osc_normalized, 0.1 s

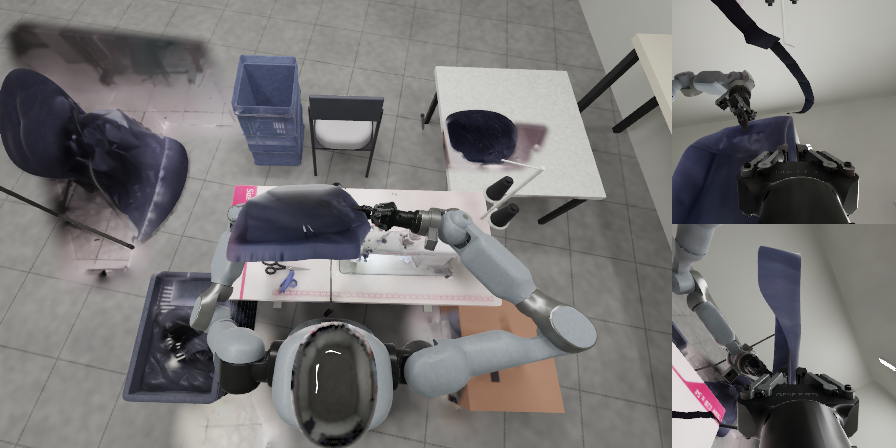R 415 -51 496, 17 99 -1, 46 -7 89, 11. L 497 77 434, 11 -87 49, 99 16 6, 12. Camera 51 9 1337, 35 -1 -94, 3 -100 2

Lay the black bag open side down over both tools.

[-0.062, 0.004, 0.025, -0.010, -0.114, 0.007, 1.00, -0.043, 0.004, 0.060, -0.009, -0.109, 0.010, 1.00]
